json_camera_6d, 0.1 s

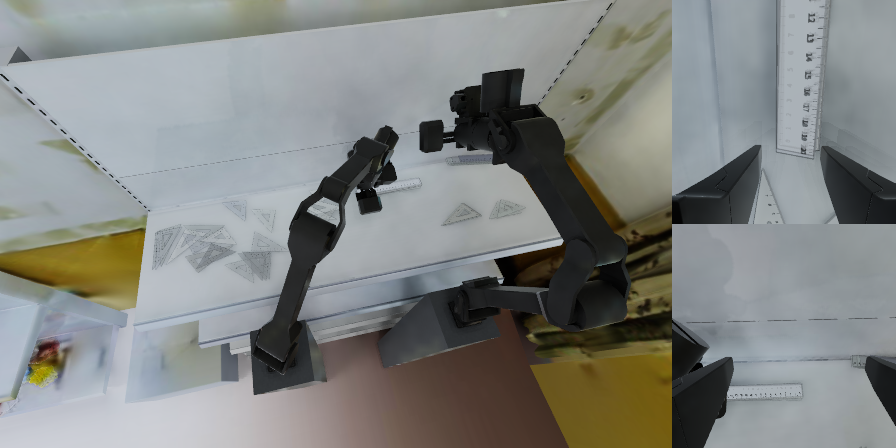R 257 -216 663, -15 -36 92, 98 -16 9, 86. L 73 -107 878, -8 19 98, 20 96 -17, 37. Camera 754, 0 -48 -87
{"right": {"position": [0.257, -0.216, 0.663], "rotation": [-0.114, -0.920, -0.376, 0.983, -0.160, 0.093], "gripper": 0.086}, "left": {"position": [0.073, -0.107, 0.878], "rotation": [0.976, -0.187, 0.111, 0.204, 0.964, -0.172], "gripper": 0.037}}

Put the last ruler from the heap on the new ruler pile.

{"right": {"position": [0.257, -0.217, 0.663], "rotation": [-0.114, -0.919, -0.378, 0.983, -0.160, 0.093], "gripper": 0.086}, "left": {"position": [0.073, -0.107, 0.878], "rotation": [0.976, -0.187, 0.111, 0.204, 0.964, -0.171], "gripper": 0.042}}
